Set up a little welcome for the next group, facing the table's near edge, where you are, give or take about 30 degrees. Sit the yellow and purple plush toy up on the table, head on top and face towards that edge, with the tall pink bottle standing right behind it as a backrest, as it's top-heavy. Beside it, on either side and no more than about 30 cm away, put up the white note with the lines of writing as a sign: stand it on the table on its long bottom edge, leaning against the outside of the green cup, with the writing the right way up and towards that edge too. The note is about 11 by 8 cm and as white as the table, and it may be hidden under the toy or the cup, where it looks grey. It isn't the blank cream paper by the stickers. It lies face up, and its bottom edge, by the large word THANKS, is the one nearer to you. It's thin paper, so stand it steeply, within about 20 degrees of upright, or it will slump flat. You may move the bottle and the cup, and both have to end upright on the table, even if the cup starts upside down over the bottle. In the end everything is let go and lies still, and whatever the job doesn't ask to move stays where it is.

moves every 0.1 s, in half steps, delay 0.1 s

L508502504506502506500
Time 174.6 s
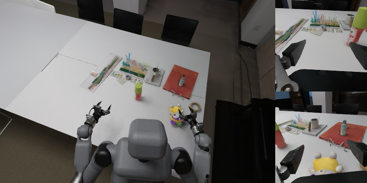C558 R603771378480526595598496521088e604785223 L444773390536526590593500463088e416783237

L516504508512504512500
L532510512518506520500e480480494
L538512518522506526500e476480498
L548518516522510528500
L546516518524510528500
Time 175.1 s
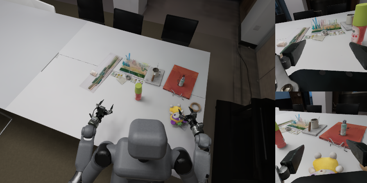C558 R603771378480526595598496521088e604785223 L449774393535517592590522462088e414781236

L544516520524510528500
L544514520524508528500
L544514520524508528500
L546514518524510528500
L544514520526510528500
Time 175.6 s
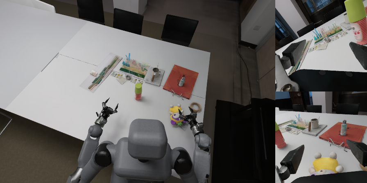C558 R603771378480526595598496521088e604785223 L460777398539506592576554464088e410782241

L542514520526508528500
L542514520524508528500
L544512520524508528500
L542512522526508528500
L542514522526510528500
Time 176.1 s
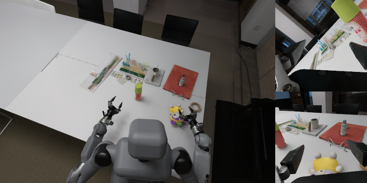C558 R603771378480526595598496521088e604785223 L470779403545496589556579476088e409785249

L542516522524510528500
L540514522524508528500
L542512522526508528500
L542512522526508530500
L540514522524508530500
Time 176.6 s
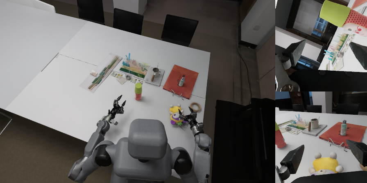C558 R603771378480526595598496521088e604785223 L481782408553489584530595493088e409790260

L540512522524508528500
L540512522526508528500
L542512522526508528500
L524510514514506516500
L522508512512504514500
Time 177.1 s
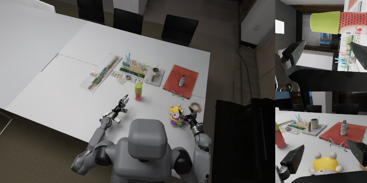C558 R603771378480526595598496521088e604785223 L490785413562486577506599514088e409793271

L524508512516504518500
L526506514516506518500
L514504510508504510500
L510504508506502508500
L512504506508502510500
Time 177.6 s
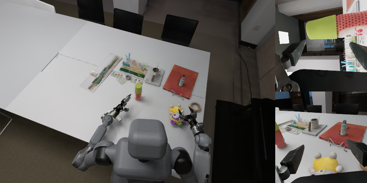C558 R603771378480526595598496521088e604785223 L495786415566486573494597524088e409793277

L514504508508502510500
L512504508508502510500
L512504508510502510500
L512504508510502510500
L508502506536496538500
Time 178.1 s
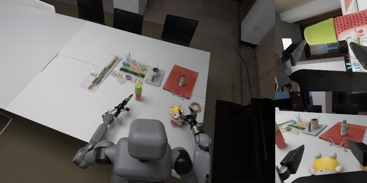C558 R603771378480526595598496521088e604785223 L499787417569486571486594532088e409793280

L502500502565488567500
L500498500575486577500
L502502498575486577500
L502500500575486575500
L502502500573486575500
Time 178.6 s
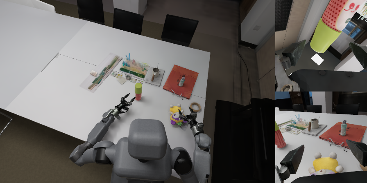C558 R603771378480526595598496521088e604785223 L499787418569486571437535569088e404789285

L502502500542492542500
L500498500510498510500
hold
hold
hold
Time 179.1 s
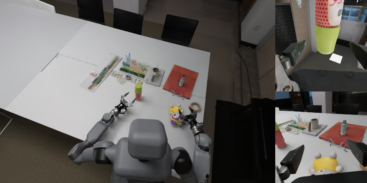C558 R603771378480526595598496521088e604785223 L499787418569486571429500570088e402787287

hold
L512498512
L522494524
L534488538
L534490540
L532490536
L518496524
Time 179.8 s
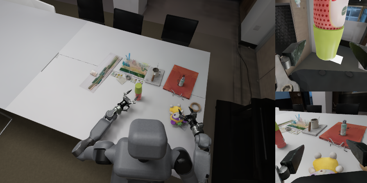C558 R603771378480526595598496521088e604785223 L505785425570486571429500570088e406790293

L516498520
L516500518
L516498516
L512498514
L512498514
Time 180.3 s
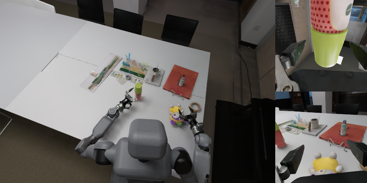C558 R603771378480526595598496521088e604785223 L509784429570486571429500570088e410792298

L512498512
L510500512
L510500512
L506500508
L504500502500500500494
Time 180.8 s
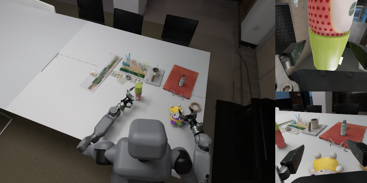C558 R603771378480526595598496521088e604785223 L512784432570486571429500570088e412793301

L500502502500500500494
L500502502500500500488
L500502500500500500488
L502500500500500498488
L502500500500500498488
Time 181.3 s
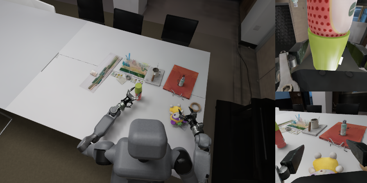C558 R603771378480526595598496521088e604785223 L512784432569486571429500570075e412793301

L500500500500500500488
L500500500500500500488
L500500500500500500494
L500500500500500500494
L500500500500500500494
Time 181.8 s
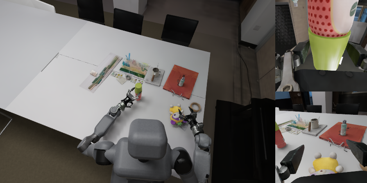C558 R603771378480526595598496521088e604785223 L512784432569486571429500570070e412793301

L500500500500500500504
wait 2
L500484500
L500468500
L500438500
L498416500
L498404500
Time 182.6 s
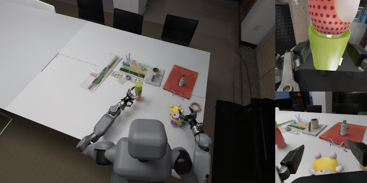C558 R603771378480526595598496521088e604785223 L512778432570487571429501570070e411792302

L500404500
L500404500
L498404498
L498438498470506466500
L498472498437514433500
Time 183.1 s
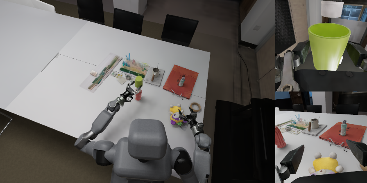C558 R603771378480526595598496521088e604785223 L512757432570487571430507571070e410789306

L500498500425516423500
L494496504425512423500
L494496504425512423500
L494494500425514423500
L494494500425514423500
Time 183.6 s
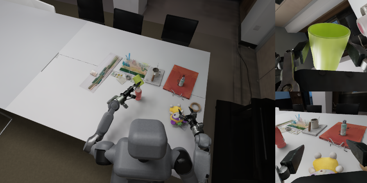C558 R603771378480526595598496521088e604785223 L513756432570487570474587542070e423799303

L494492502427512421500
L512492494452506452500e532514494
L528494488476500482500e508502502
L554494474480502488500
L568492469476504484500
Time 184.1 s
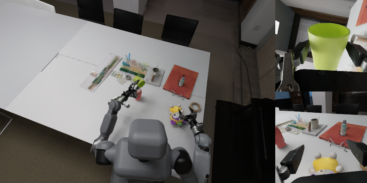C558 R603771378480526595598496521088e604785223 L516756430569489572518598497070e435804301

L560494470480504486500
L556504472480502486500e504500502
L558518470474502484500e498500500
L552516472482506488500
L546520474482506486500
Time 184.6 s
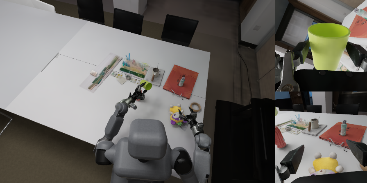C558 R603771378480526595598496521088e604785223 L531758424569495572531592477070e440806300

L546536474474504482500e506504492
L542534476478504486500e488498498
L540536478480506488500
L542544478476506484500
L534540482480504488500e496500496
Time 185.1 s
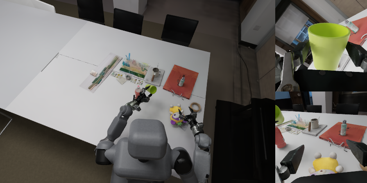C558 R603771378480526595598496521088e604785223 L542765418572498569542581459070e442807299

L532544484478504488500e486496502
L536548482474506484500
L530538484480506488500
L528544486478506488500e496498502
L534550486470506484500e494498504
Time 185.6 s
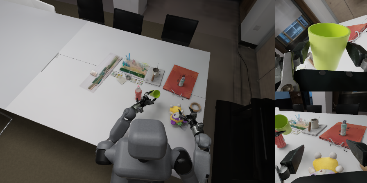C558 R603771378480526595598496521088e604785223 L550775413575502566549565442070e444808296

L524542490480504492500
L524536490480504490500
L530546486470506484500e504500502
L536562484464506482500e502500506
L534562486466506486500
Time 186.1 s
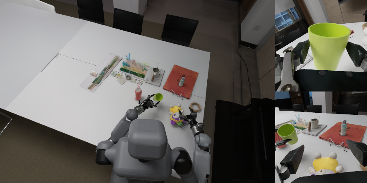C558 R603771378480526595598496521088e604785223 L558786410579507560553542426070e444808297

L536558486466508484500
L534556486466508482500
L516540496478502490500e488494516
L512534498482502494500e476492524
L516532494484504494500
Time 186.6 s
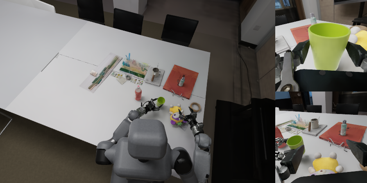C558 R603771378480526595598496521088e604785223 L565799407584512554552514416070e446808297

L520534492482504492500
L516528494484502494500e492496514
L506524500492500496500e480492520
L502522500
L502520498498502500500
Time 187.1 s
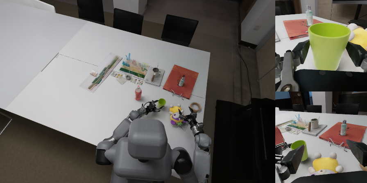C558 R603771378480526595598496521088e604785223 L568805406585513551551502414070e444807301

L502516500
L500514502e482492516
L502514500498500498500e478490520
L502514500
L502508498500500500519
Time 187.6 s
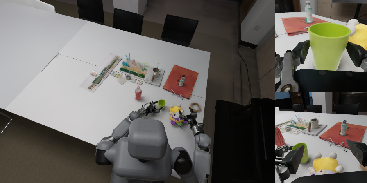C558 R603771378480526595598496521088e604785223 L569809405586513550550500414070e441806303

L500500502500500500519
L500498502500500500515
L500498500500500500505
hold
hold
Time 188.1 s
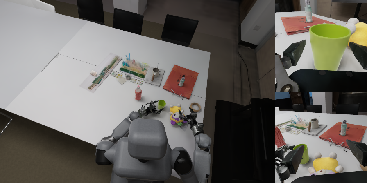C558 R603771378480526595598496521088e603785222 L569810405586513550550500414087e441806302

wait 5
R502506494502502508495 L486496494
R506514488504506514495 L474494486
R512528480506512526488e452490458 L454490476
R514536474508514534490e442484450 L444486468e440488470
R510536478502508522493 L458488478e454490482
R510532478502508520488 L456488484
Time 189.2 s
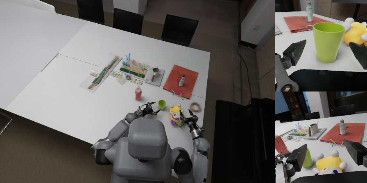C558 R605774374483517597598512515077e594784216 L560808401586514550550500414087e432804298

R512528476508510526490 L442486482
R512534476506510524492e468478468 L440492486
R514536476502510522485e484470466 L442494496500500500500
R510540472502508524487 L436498503498500500500
R514540470504510526490 L422500515
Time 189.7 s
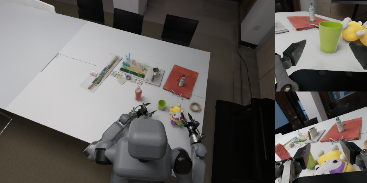C558 R608780369488509599595531509060e585780209 L547806397586514549550499413087e422801293

R510528482500506516500e500474476 L454500510
R508528482500506516486e514464474 L452500510e480490484
R504534476500508518486 L440500508
R508546470498512524490 L420502515
R506528482498508516500e508470478 L450504510
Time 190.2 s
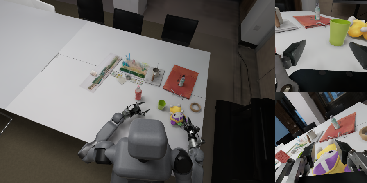C558 R611787364494505600588547502042e581776204 L532806400586514549550499413087e414796289

R504522486498508516500e526464478 L452506510
R496526486496508518500 L440502510
R496530484498510522500 L420506519
R498516490500506516500e518474486 L450506514
R500516492498508516500e532468486 L452506514502500502500
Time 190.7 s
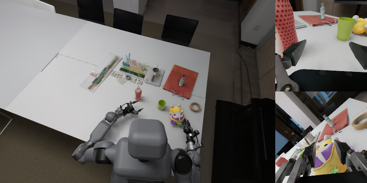C558 R612792360502505600579560495041e580771200 L517806402586514550550499414087e406791287

R494522490496508518500 L442502514
R492520490498510524500 L420506525502498500500
R498512494500508516500e518480492 L450506518e494494494
R498510494500508514500e532474492 L450508518
R492516494496508518500 L440502520502500500500
